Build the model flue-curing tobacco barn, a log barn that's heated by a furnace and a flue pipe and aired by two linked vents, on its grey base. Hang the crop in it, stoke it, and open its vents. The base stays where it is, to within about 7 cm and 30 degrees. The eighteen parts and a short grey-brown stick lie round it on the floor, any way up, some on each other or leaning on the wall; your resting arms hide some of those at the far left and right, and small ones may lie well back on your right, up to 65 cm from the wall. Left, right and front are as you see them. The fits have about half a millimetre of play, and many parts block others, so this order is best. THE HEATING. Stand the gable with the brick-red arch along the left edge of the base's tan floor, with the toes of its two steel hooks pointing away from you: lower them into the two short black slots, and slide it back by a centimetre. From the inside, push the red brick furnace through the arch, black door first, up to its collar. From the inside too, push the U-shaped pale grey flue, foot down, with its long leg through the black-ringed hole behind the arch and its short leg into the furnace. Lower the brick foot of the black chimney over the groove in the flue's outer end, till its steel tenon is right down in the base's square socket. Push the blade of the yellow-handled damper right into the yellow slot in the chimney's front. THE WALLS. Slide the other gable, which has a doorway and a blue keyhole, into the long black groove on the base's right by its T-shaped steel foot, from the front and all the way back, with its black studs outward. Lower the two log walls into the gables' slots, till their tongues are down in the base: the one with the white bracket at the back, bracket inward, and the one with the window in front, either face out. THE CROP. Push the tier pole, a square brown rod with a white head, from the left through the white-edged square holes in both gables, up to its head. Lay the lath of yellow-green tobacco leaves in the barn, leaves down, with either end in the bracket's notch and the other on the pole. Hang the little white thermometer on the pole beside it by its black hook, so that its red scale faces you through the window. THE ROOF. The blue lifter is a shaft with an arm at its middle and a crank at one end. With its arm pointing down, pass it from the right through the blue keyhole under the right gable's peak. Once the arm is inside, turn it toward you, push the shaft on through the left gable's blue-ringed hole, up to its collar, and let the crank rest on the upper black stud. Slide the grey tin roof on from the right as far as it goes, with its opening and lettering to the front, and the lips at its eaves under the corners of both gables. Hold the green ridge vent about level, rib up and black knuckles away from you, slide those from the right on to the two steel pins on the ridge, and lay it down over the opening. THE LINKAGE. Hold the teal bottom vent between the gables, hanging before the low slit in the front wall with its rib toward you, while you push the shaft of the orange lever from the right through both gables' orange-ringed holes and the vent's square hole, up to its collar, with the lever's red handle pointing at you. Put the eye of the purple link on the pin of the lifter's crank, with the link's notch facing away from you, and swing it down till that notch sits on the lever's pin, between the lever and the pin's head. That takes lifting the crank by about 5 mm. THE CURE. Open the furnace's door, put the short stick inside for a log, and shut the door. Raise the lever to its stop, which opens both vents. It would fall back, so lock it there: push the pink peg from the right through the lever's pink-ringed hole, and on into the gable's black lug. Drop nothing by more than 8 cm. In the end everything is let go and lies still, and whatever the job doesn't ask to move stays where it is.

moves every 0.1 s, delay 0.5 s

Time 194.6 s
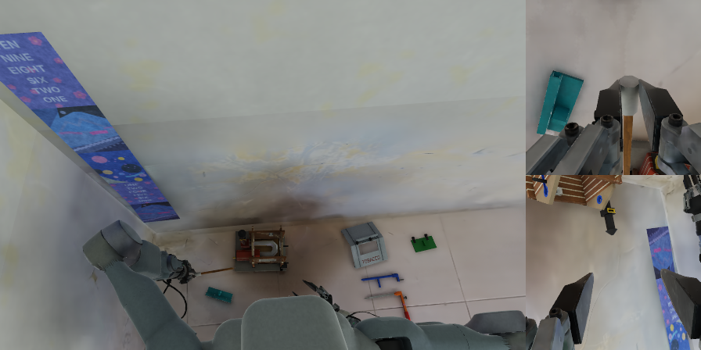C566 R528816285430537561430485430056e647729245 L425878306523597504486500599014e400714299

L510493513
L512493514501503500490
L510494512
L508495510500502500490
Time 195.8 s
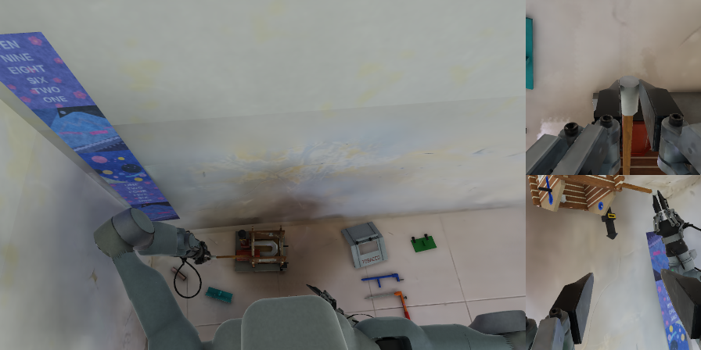C566 R530817284431538561430485430056e647727245 L440869321526597501496500600014e408708305

L499499502
hold
hold
hold
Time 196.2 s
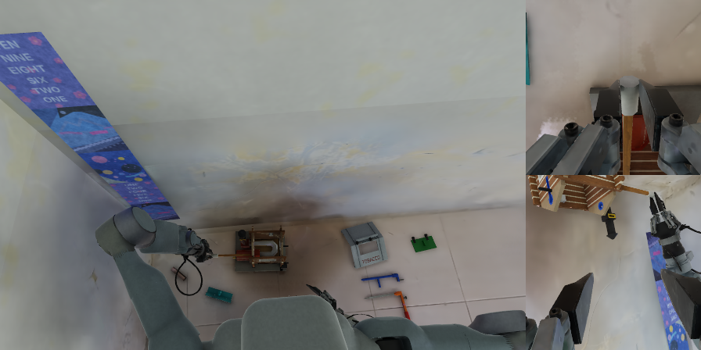C566 R530817284431538561430485430056e647727245 L441869322526597501498500600014e409707305

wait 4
L499500500500500501490
L503500500
L508500499
L510500499
L510500500
L508500500
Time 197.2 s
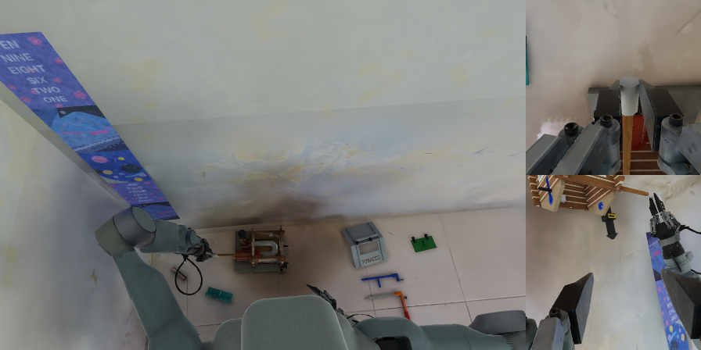C566 R530817284431538561430485430056e647727245 L440869323525597501498499600014e409707305

L509500499
L509501499
L509501499
L506500500
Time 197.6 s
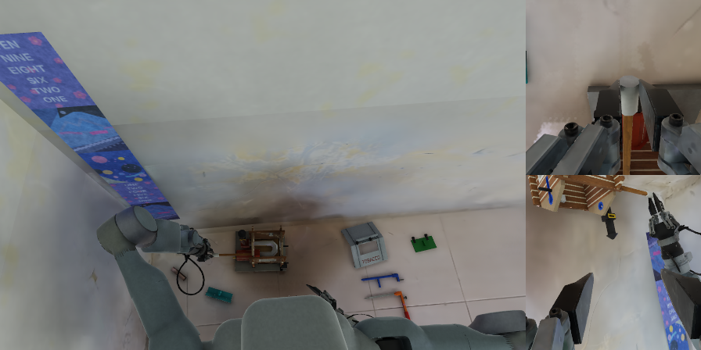C566 R530817284431538561430485430056e647727245 L443868323525597501498499600014e410707306

L504500500
L503500500
L503500500
L503500500
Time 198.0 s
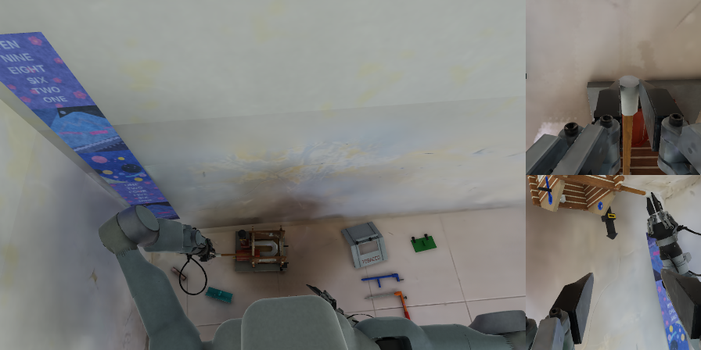C566 R530817284431538561430485430056e647727245 L445869323524597501498500600014e411707306

L503500500
L502500500
hold
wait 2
L509500500
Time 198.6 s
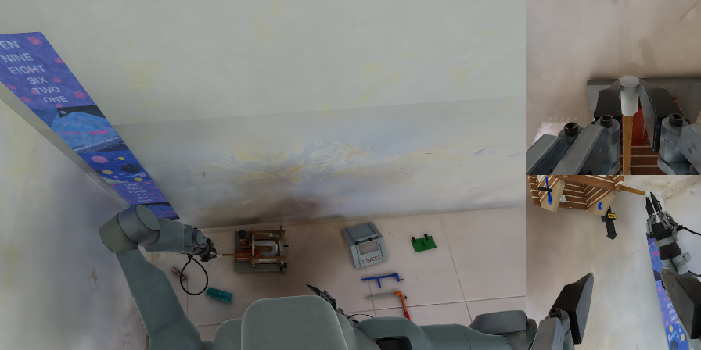C566 R530817284431538561430485430056e647727245 L446868323525597501498500600014e411707307

L515500500
L517500500
L508501499
L506500499
L506500499
L508500500
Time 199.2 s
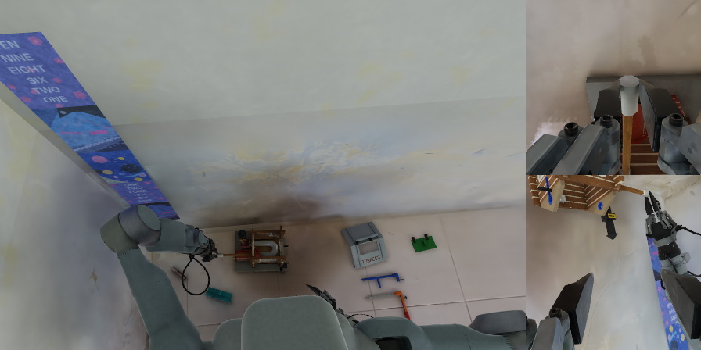C566 R530817284431538561430485430056e647727245 L449868323525597501498499600014e412708307

L507501500
L507501500
L507500500
L505500500
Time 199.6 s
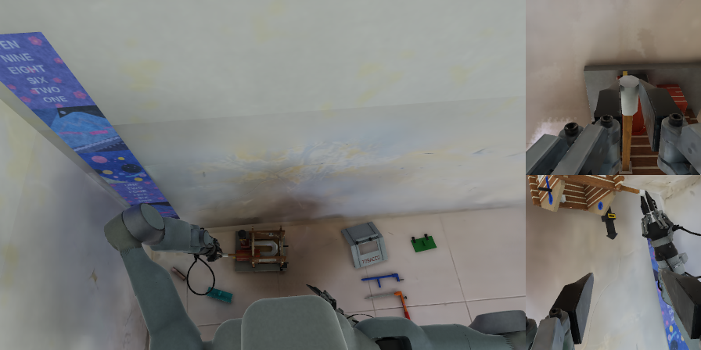C566 R530817284431538561430485430056e647727245 L453868323525597501498499600014e414708308

hold
hold
hold
hold
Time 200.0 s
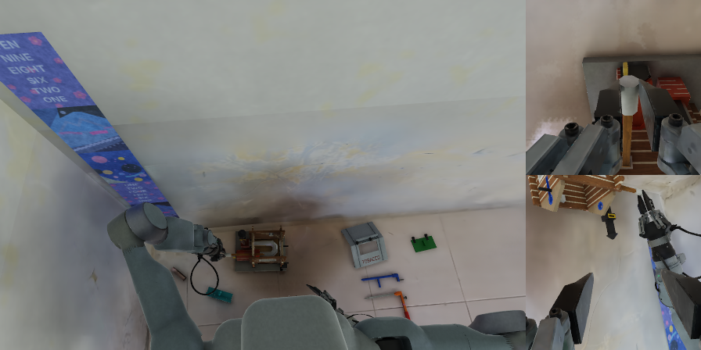C566 R530817284431538561430485430056e647727245 L456869323525597501498499600014e415708309

L509500500
L520500500
L526499500501500500490
L521500500
L516500500
L509500500
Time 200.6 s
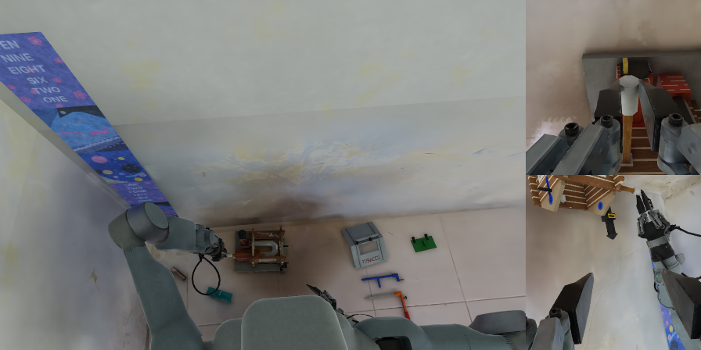C566 R530817284431538561430485430056e647727245 L457869323524597501498500600014e416709310

L507500500
L508500500
L509500500
L508500500
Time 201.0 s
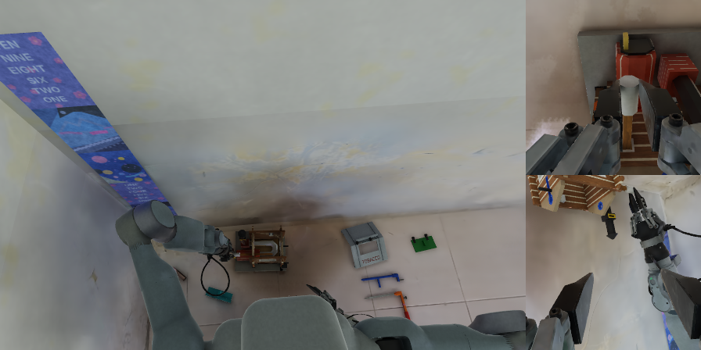C566 R530817284431538561430485430056e647727245 L466869323524597502498499600014e420709311

L507500500
L508500500e497504499
L506500500e496504498
L504500500
